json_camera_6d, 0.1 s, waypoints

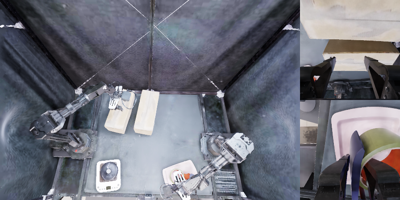R 178 520 952, -3 42 91, -31 -87 39, 15. L -172 31 988, 37 48 80, 20 -88 44, 58. Camera 1143, 2 -43 -90
{"right": {"position": [0.178, 0.520, 0.952], "rotation": [-0.950, 0.271, -0.156, -0.311, -0.867, 0.389], "gripper": 0.015}, "left": {"position": [-0.172, 0.031, 0.988], "rotation": [-0.908, 0.001, 0.419, 0.200, -0.878, 0.436], "gripper": 0.058}}

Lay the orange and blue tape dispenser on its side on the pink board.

{"right": {"position": [0.181, 0.528, 0.962], "rotation": [-0.955, 0.260, -0.144, -0.296, -0.872, 0.390], "gripper": 0.000}, "left": {"position": [-0.172, 0.031, 0.989], "rotation": [-0.909, 0.000, 0.417, 0.200, -0.878, 0.435], "gripper": 0.059}}
